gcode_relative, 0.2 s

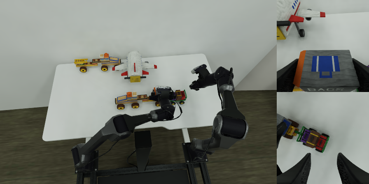R 330 -331 214, 35 24 -91, 43 -90 -7, 42. L 347 -147 137, 85 -1 -53, -2 -100 -2, 80. Camera -145 19 1007, 50 -3 -87, -7 -100 -1

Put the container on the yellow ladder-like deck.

T1 G91 G1 X-1.6 Y-3.9 Z-2.7 A-1.9 B-1.0 C2.6 S43.2
T2 G91 G1 X0.3 Y-0.3 Z-0.4 A0.3 B0.1 C0.1 S39.0
